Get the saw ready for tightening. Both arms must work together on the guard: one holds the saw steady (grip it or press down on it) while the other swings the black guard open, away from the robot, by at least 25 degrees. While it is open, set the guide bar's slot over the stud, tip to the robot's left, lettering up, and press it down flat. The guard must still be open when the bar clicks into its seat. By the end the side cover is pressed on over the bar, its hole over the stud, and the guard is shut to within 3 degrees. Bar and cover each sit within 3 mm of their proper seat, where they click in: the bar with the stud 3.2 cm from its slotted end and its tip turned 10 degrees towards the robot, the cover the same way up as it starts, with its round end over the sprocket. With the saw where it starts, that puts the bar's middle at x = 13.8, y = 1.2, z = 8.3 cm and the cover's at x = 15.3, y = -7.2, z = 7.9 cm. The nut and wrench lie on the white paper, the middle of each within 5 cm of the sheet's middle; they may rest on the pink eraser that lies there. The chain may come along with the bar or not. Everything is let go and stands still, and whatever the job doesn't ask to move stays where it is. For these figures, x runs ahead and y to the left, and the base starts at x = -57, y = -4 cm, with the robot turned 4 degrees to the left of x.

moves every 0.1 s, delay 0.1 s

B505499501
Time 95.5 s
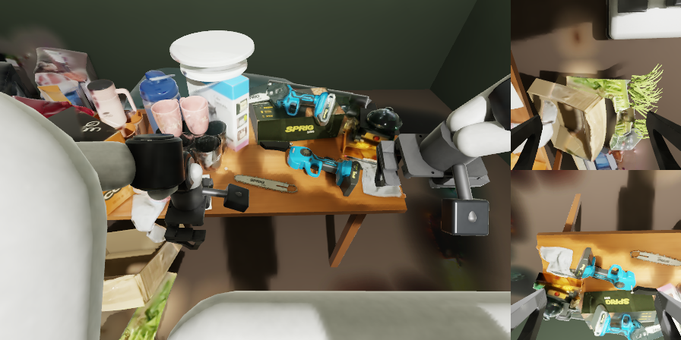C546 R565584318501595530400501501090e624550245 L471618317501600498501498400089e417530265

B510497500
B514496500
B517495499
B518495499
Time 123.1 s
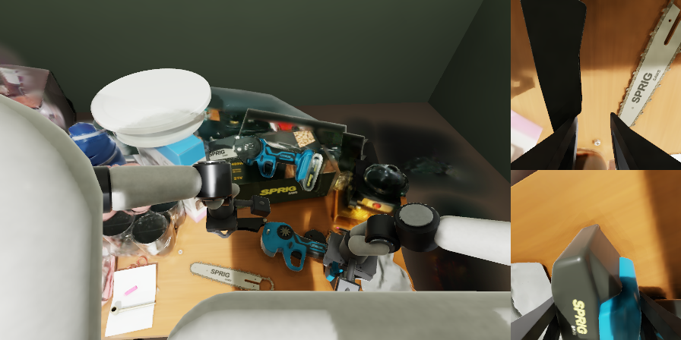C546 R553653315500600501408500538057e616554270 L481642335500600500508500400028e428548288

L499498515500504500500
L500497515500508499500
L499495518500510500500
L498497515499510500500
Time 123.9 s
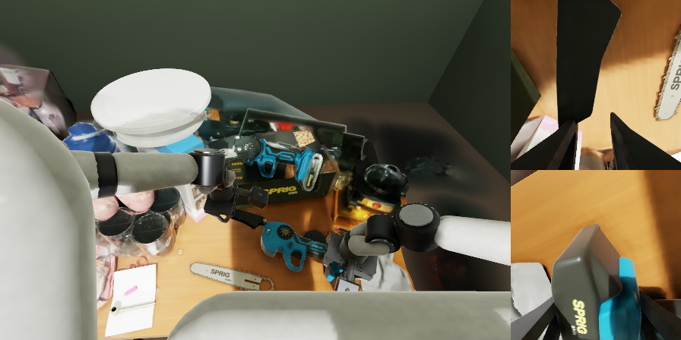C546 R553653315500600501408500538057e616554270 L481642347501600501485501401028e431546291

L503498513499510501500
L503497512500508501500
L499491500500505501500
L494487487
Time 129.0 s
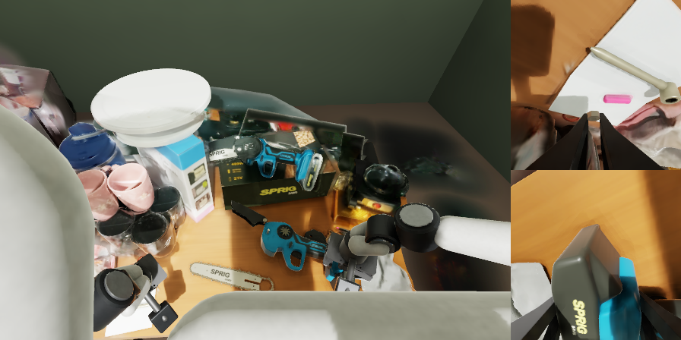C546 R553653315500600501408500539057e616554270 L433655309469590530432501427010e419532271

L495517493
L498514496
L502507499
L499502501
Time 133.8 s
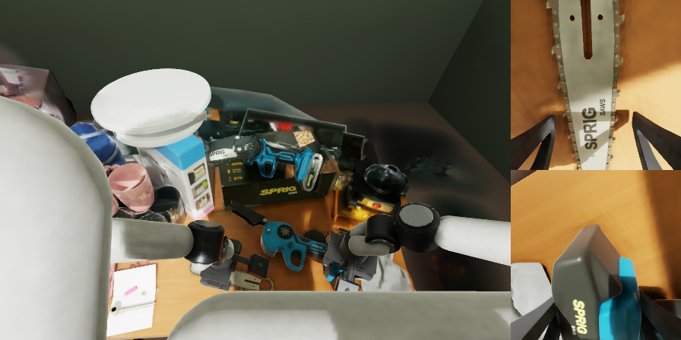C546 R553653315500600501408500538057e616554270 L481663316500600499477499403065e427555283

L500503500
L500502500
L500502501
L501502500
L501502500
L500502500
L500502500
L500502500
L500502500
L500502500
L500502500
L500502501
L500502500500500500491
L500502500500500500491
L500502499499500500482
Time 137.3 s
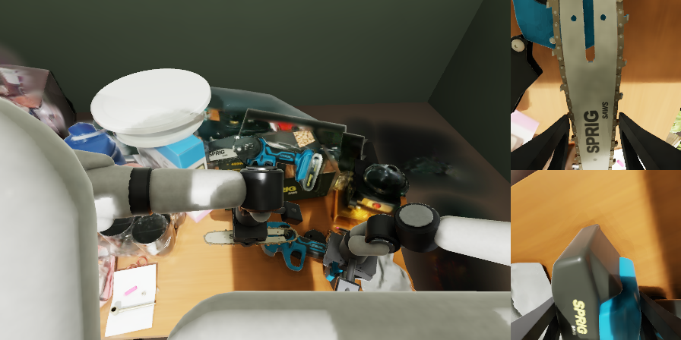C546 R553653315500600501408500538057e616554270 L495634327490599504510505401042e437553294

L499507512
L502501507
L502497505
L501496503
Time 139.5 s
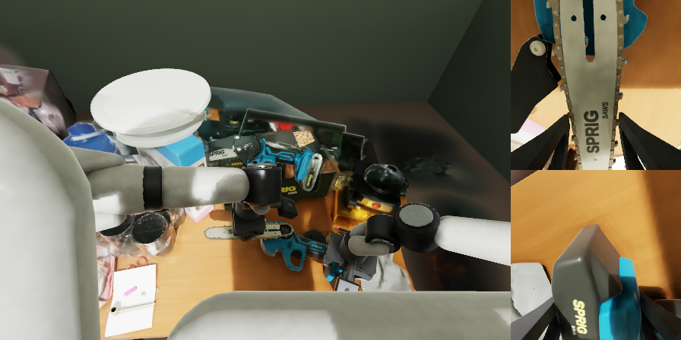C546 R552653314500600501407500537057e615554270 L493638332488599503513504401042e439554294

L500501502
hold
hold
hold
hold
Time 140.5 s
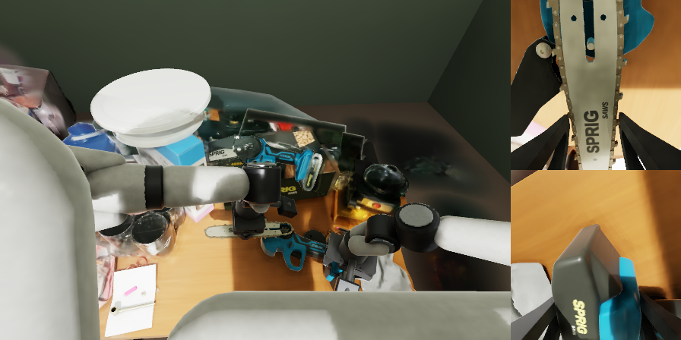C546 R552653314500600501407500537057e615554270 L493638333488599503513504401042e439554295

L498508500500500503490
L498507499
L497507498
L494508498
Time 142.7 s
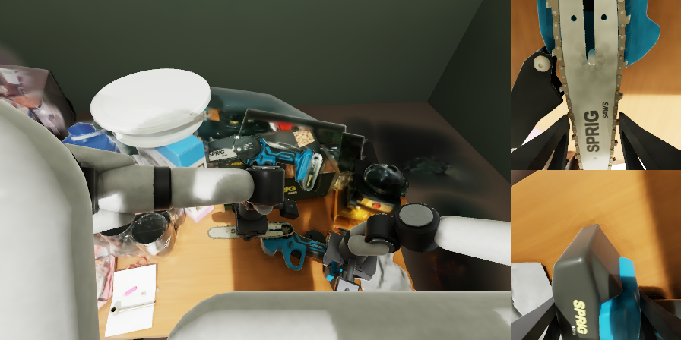C546 R552652314500600501407500537057e615554270 L494641334487599503512505401042e441555296

L494502498
L495502497
L494502497
L494502497
L496501498
L497502498
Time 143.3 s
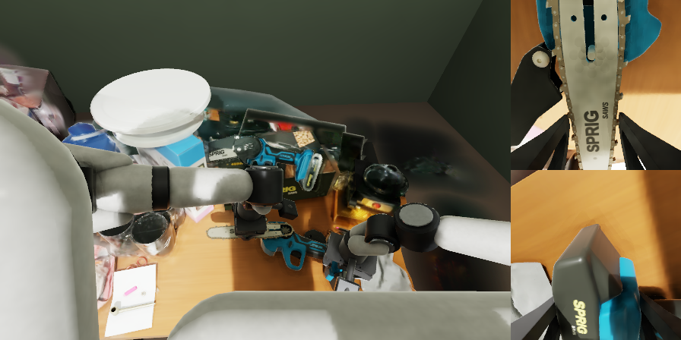C546 R552652314500600501407500537057e615554270 L493641334487599503512505401042e441555296

L497502499
L497502499
L497501499
L497501499
L497501499
L497502499
L498502499
L498501499
L498501499
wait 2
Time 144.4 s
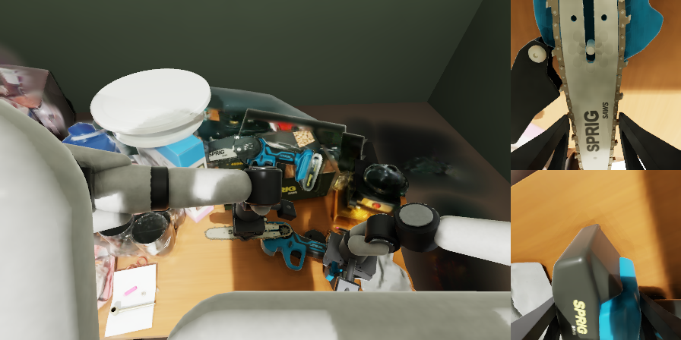C546 R552652314500600501407500537057e615554270 L492641334486599503513505401042e440554295

hold
L500501499
L498503499
L497504499
L496505499
L497504498
L497503498
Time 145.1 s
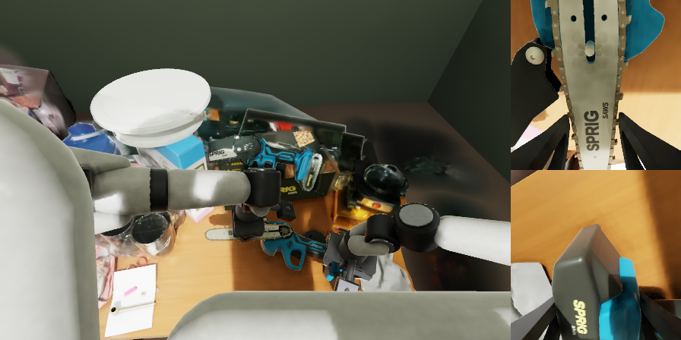C546 R552652314500600501407500537057e615554270 L492642334487599504512505401042e440555295

L497503498
L497502498
L497503498
L497503498
L497502498
L498502498
L498502499
L497502499
L498502499
L498502499
L497502499
L497500498
L496498498
L496498498
L497498500
R502499501 L498498500
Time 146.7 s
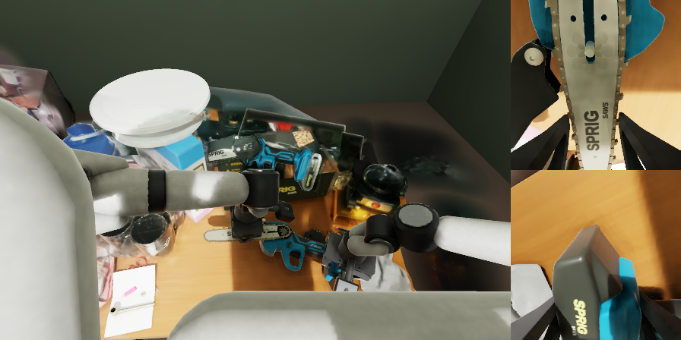C546 R551652314499600501407499537056e615554270 L491642333487599503513505401042e440555295

R502500501 L498498501
R502500501 L498498500
R502500500 L498498500
L498498500
L498498500
R502500500 L499498500
L498498500
L498498500
L499498500
L499498500
L499499500500500501515
L500499500500500501515
L501489501500500500511
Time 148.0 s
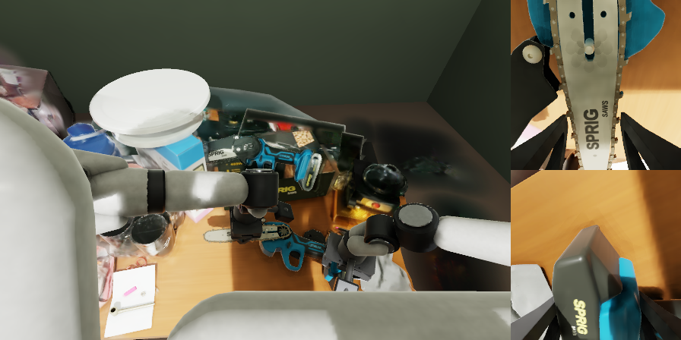C546 R551652314499600501407499537056e615554270 L490642333485599503513505401050e439554295

L507477503
L517475503500503498500
L527478504499504497500
L552488507497508496500
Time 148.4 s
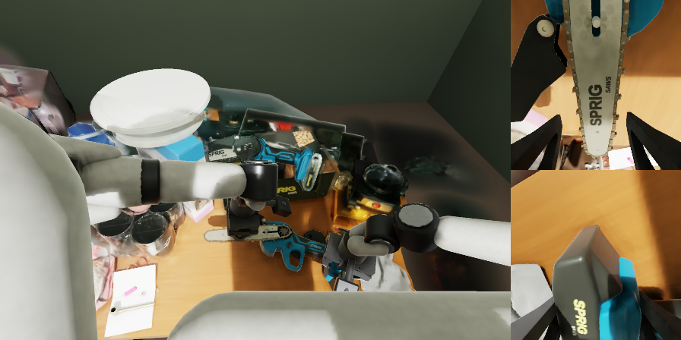C546 R551652314499600501407499537056e615554270 L490636334485599503513505401055e440551296

L572496509496511495500
L578500509496512494500
L576500508496512494500
L569502507496511495500e552497515
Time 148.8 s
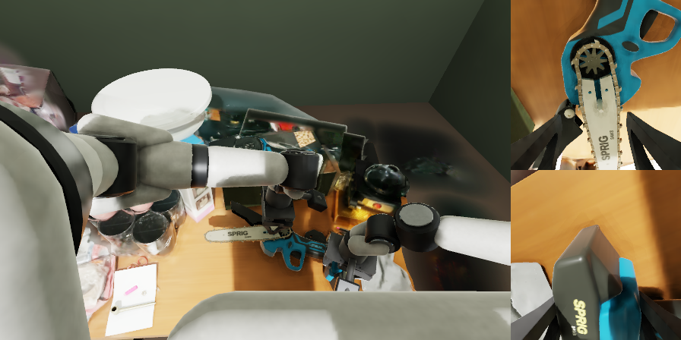C546 R553653315500600501408500538056e616554270 L513637338489599498502498400055e456551305

L567501507497511495500e551497511
L564500506497510495500
L561501505497510495500
L543504501498507496500
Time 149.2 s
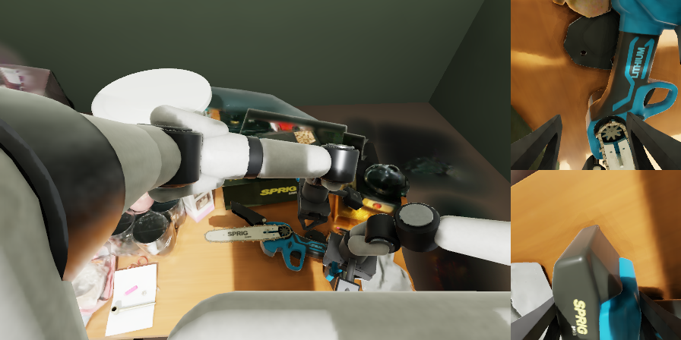C546 R553653315500600501408500538056e616554270 L535639343493600494490494401055e474552309

L527507497499504497500
L515504496499502498500
L508501498
L508498498
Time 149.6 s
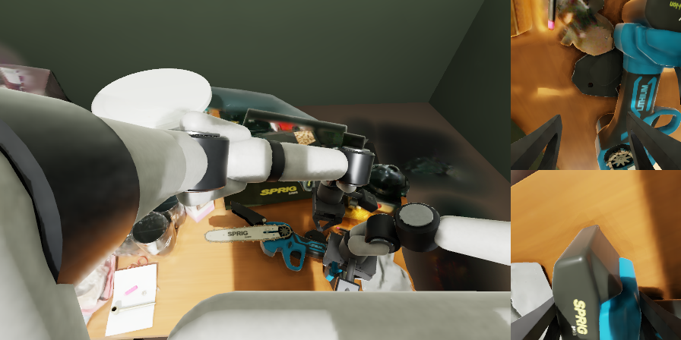C546 R553653315500600501408500538056e616554270 L543641343495600493486493401055e481553309

L508498498
L508498499
L508498498
L506498498
L505498498
L503499499
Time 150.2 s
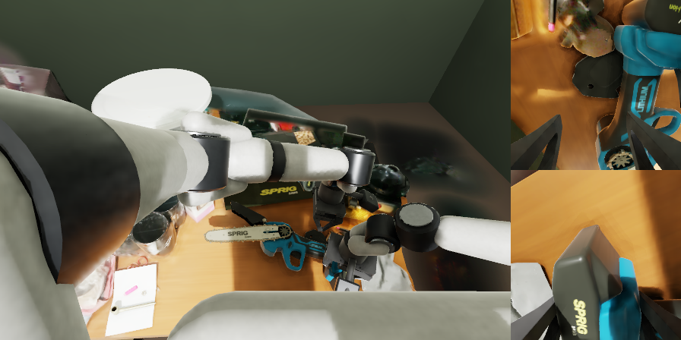C546 R553653315500600501408500538056e616554270 L543641343495600493485493401055e482553309

L502499499
hold
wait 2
L501511499497502502491
L502522498494504503491
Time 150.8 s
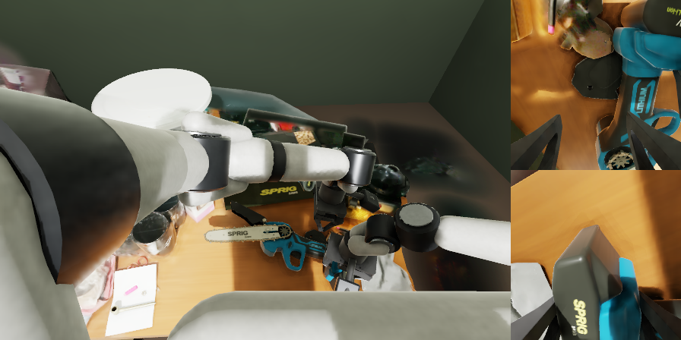C546 R553653315500600501408500538056e616554270 L544642342495600492484492402053e483554308

L502532496493504505482
L502536493492504505482
L504530491495503503482
L504524490498501500482
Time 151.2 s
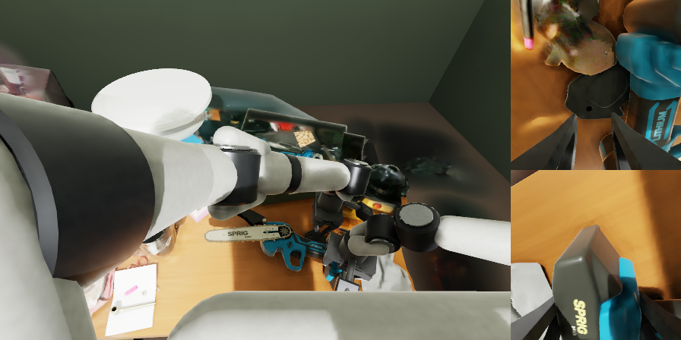C546 R553653315500600501408500538056e616554270 L544654342489598484480482404026e492558306

L503518494500500500485
L500515498501500500489
L500507501501500500493
L500504499
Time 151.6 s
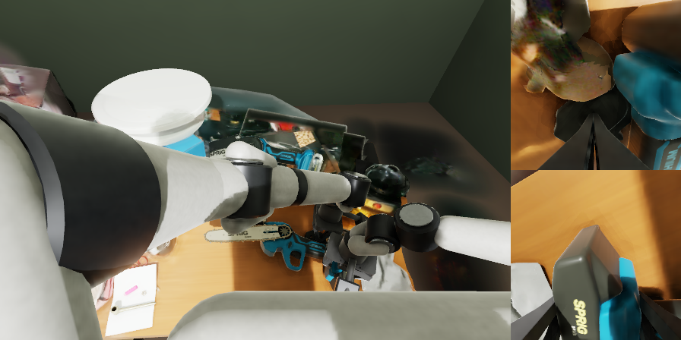C546 R553653315500600501408500538056e616554270 L545660339488598482479480404000e495561304

L494504503503500499500
L489504508507501499500
L484503512509501500500
L478503516510500501500
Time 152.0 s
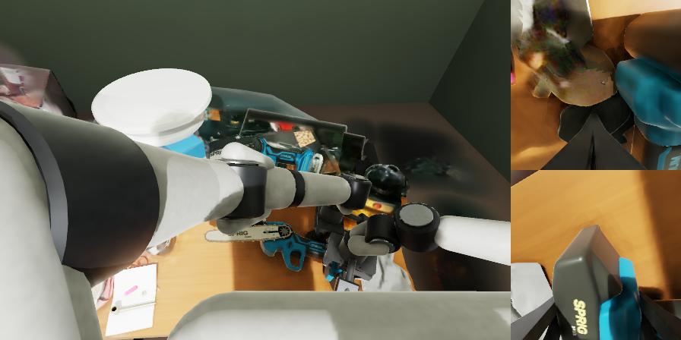C546 R553653315500600501408500538056e616554270 L546660340490599488476486404000e492562304

L476503517511500501500
L476503516511500501500
L478503515510500501500
L478503515510500501500
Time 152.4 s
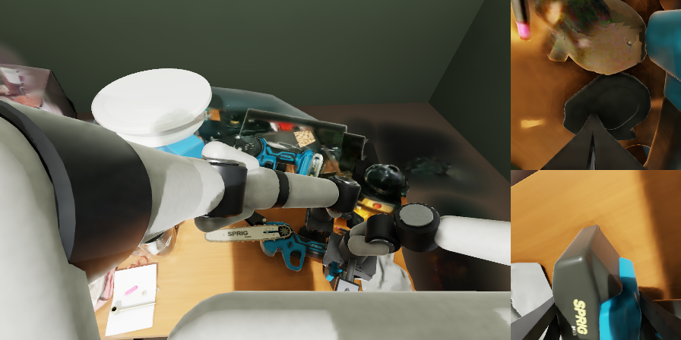C546 R553653315500600501408500538056e616554270 L540660346491600502474500403000e486562305

L478503514510500501500
L477503514509500501500
L483503509506500501500
L487502505503499502500
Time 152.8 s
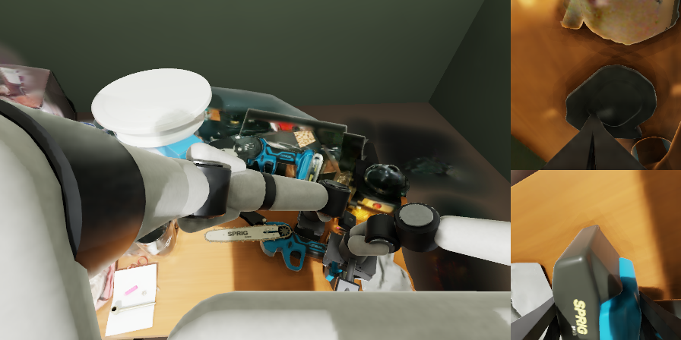C546 R553653315500600501408500538056e616554270 L536660350492599513473511404000e481563305

L491496499
L492490494
L490478492500500499500
L488467494500501497500
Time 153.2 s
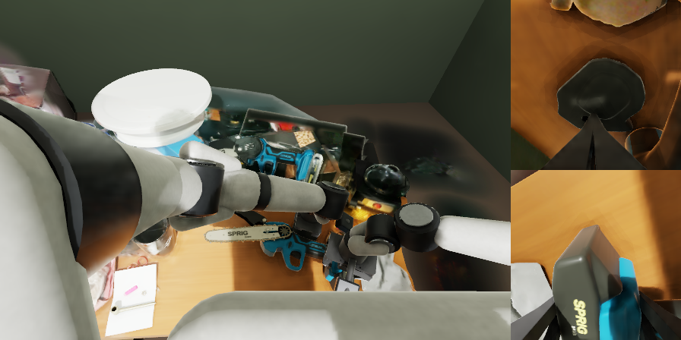C546 R553653315500600501408500538056e616554270 L534657348491599514473511404000e477561306

L481462497500500497500
L478462497500499497500
L483472498
L488480501500499499500
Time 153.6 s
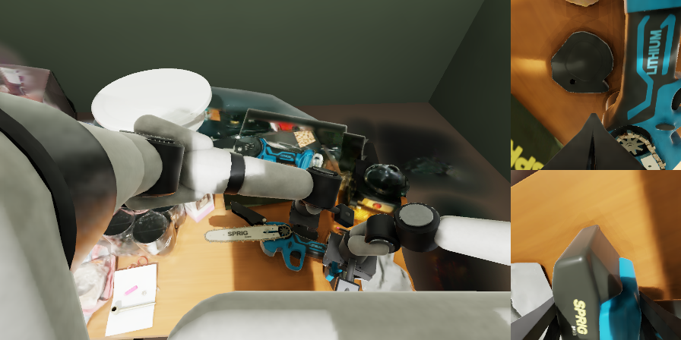C546 R553653315500600501408500538056e616554270 L529644343497599513471511405000e466553307

L493490501
L495496502
L496499502
L498499501
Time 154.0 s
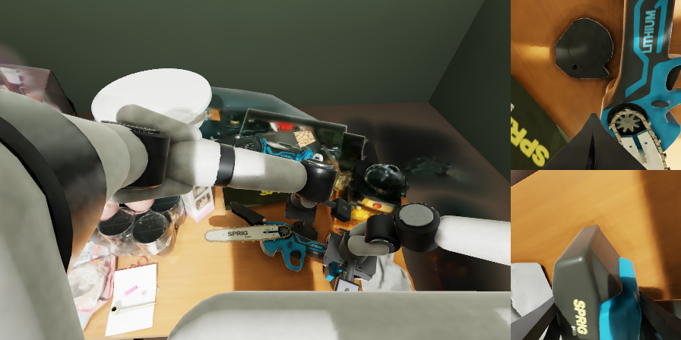C546 R553653315500600501408500538056e616554270 L527640344497599513472512405000e463550307

L498499501
L498499501
L499499501
hold
hold
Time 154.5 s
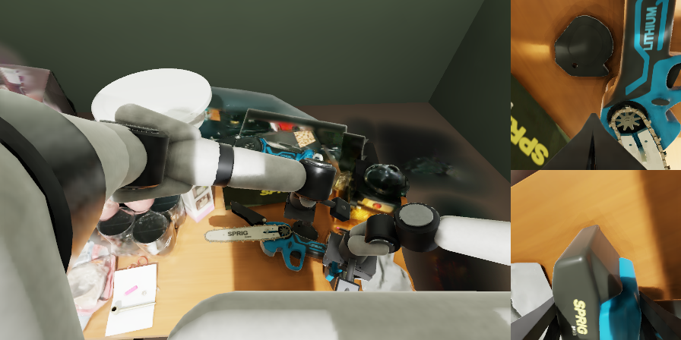C546 R553653315500600501408500538056e616554270 L527640344497599513472512405000e462550307

hold
R500500500500500500519 L492498499500499500500
R500500501500500500519 L483496498500498500500
R497499500500499501512 L462493496498494500500
R492497499 L447489496498491499500
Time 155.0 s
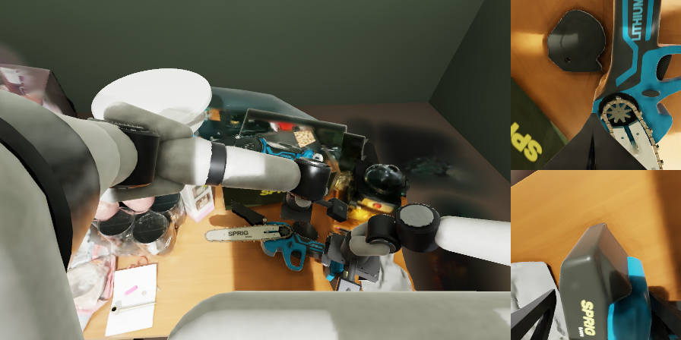C546 R554654315502600500408502539073e616554270 L523639342498599510473510404000e458548306

R493488499 L435487497498489500500
R495478500 L432487495498489500500
R497472505500498501500 L434487494498490499500
R498471512500496500500 L434486493498490499500
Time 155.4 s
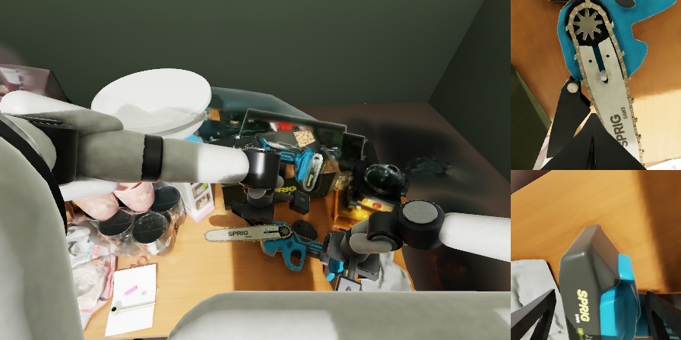C546 R553649314500600500408500538074e616552270 L500634339498600506487505401000e440540298

R494479523500492500500 L433486494497489500500
R491486533501490501500 L434486494497489500500
R488492537500489501500 L444487494498491500500
R486492535499488501500 L452490492498492500500
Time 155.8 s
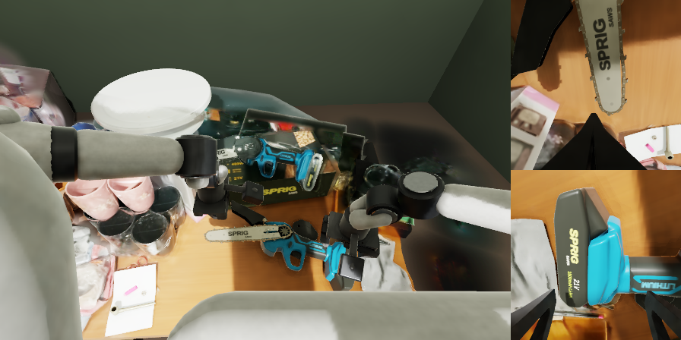C546 R552642324501600500404501528074e614551274 L474628336499600502501502400000e426531285

R485491537500488501500 L469494494498495499500
R485491537501488501500 L480496496498497499500
R485492534501488502500 L490498498
R486492532500488501500 L496500499
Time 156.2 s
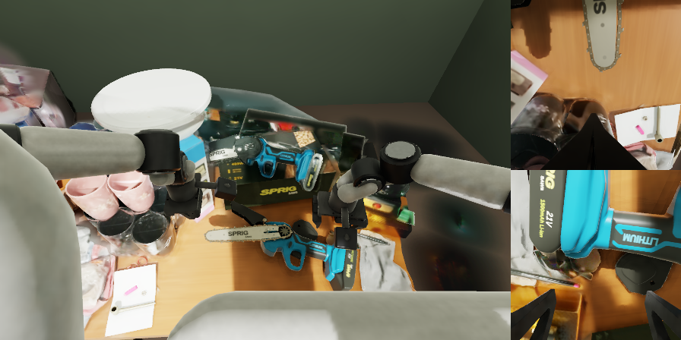C546 R549640338501600500401501512074e608555284 L463625334501600500507500400000e421525278

R488500520500493501500
R489508509501497501500
R492507501
R495505498
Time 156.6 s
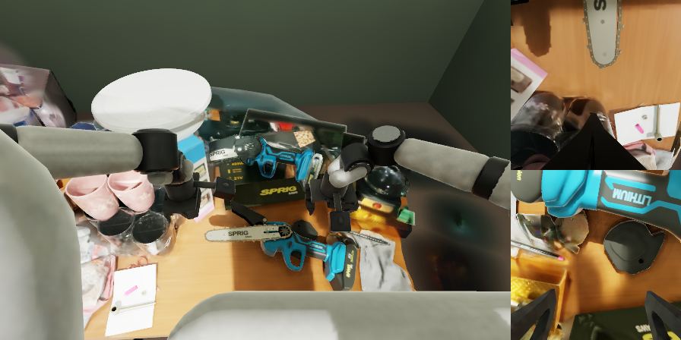C546 R546640346501600501400501505074e602557289 L463625334501600500507500400000e421525278

R497500499
R497499500
R497499500
R497500500
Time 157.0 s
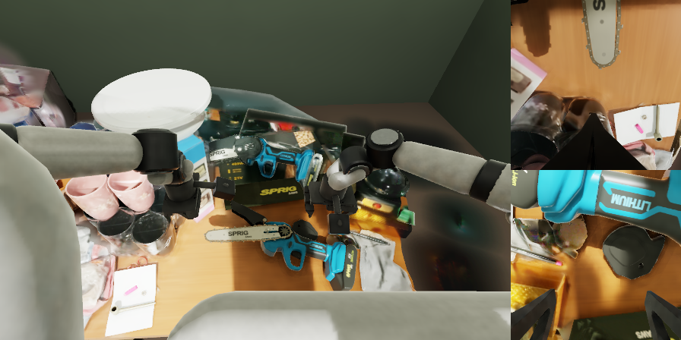C546 R546641346501600500400501505074e602558289 L463625334501600500507500400000e421525278

R497500500
R498500500
hold
hold
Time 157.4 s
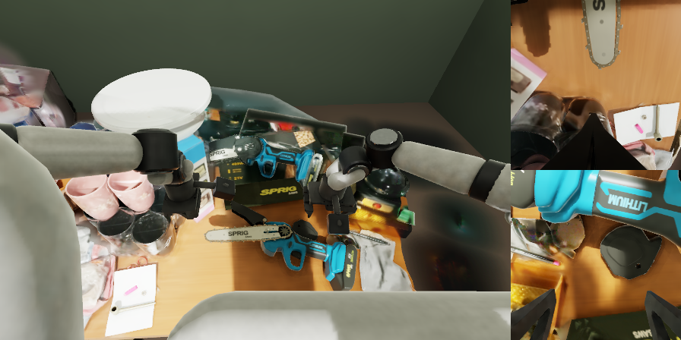C546 R545641346500600500400500504074e602558289 L463625334501600500507500400000e421525278

R496507500503504499517
R494515501505508497517
R489523497506512496509
R489529496506514495500
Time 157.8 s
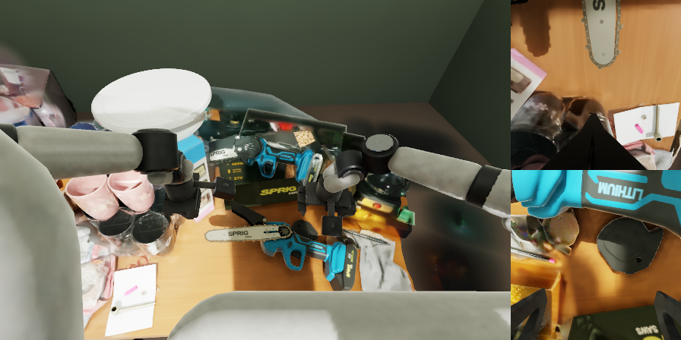C546 R544644348503600507401502512089e601561288 L463625334501600500507500400000e421525278

R487524496502514499500
R489518496498514502500
R491514497495514503500
R493513499494515504500
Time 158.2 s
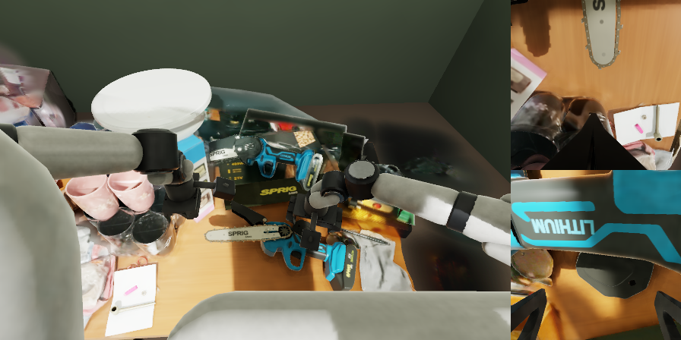C546 R539654346505600507405503531090e599569286 L463625334501600500507500400000e421525278

R493513500495514504500
R493513498495513504500
R495514495496508502500
R498511497498504501500
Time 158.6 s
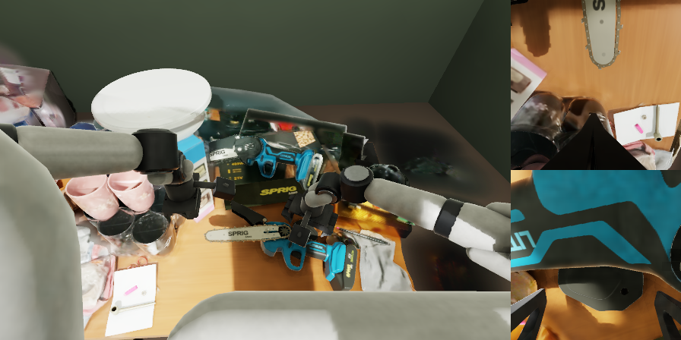C546 R537658347501600502412500547090e596573286 L463625334501600500507500400000e421525278

R499509499
R501509501
R501505501
hold
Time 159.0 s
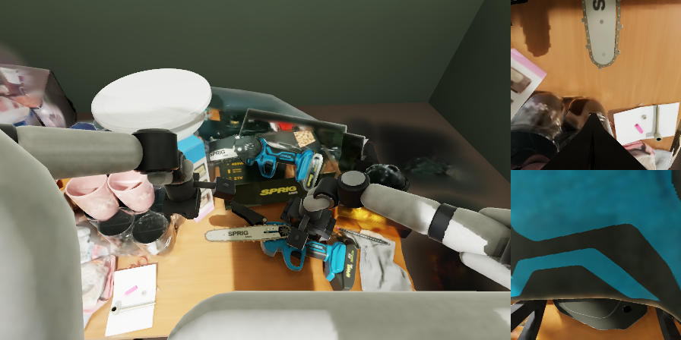C546 R536662346500600500413500549090e594575286 L463625334501600500507500400000e421525278

hold
hold
R500500502500504500460
R499500502499506500460
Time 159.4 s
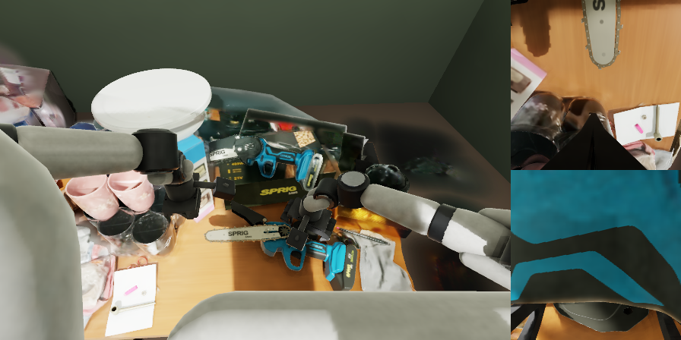C546 R536662346500600500413500550083e594575286 L463625334501600500507500400000e421525278

R499500501499504500460
R499500498499502500460
R500500498499501500460
R501501498
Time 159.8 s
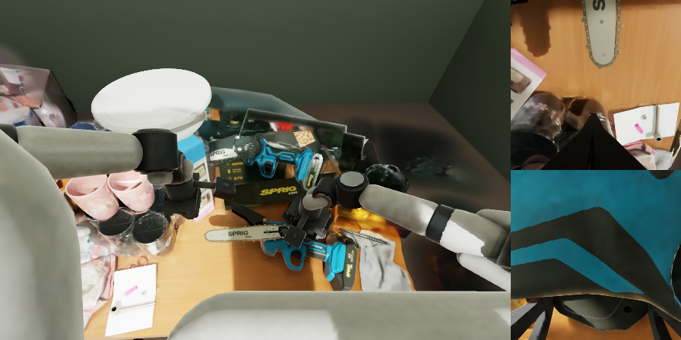C546 R536662348500600501415500553076e594576286 L463625334501600500507500400000e421525278

R504496498
R506490499499499499490
R509484500502491497490
R512482498504484494490
